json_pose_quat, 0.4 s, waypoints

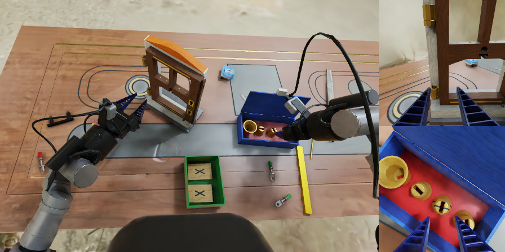R 436 -419 62, 38 22 -90, 50 -87 0, 39. L 523 86 137, 82 -58 3, -58 -82 0, 41. Camera 141 -7 723, 43 -10 -90, -5 -99 9
{"right": {"position": [0.436, -0.419, 0.062], "rotation": [0.057, -0.942, -0.251, -0.217], "gripper": 0.039}, "left": {"position": [0.523, 0.086, 0.137], "rotation": [0.217, 0.663, -0.211, 0.685], "gripper": 0.041}}

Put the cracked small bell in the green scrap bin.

{"right": {"position": [0.448, -0.411, 0.031], "rotation": [0.058, -0.942, -0.250, -0.214], "gripper": 0.038}, "left": {"position": [0.523, 0.086, 0.136], "rotation": [0.217, 0.664, -0.211, 0.684]}}
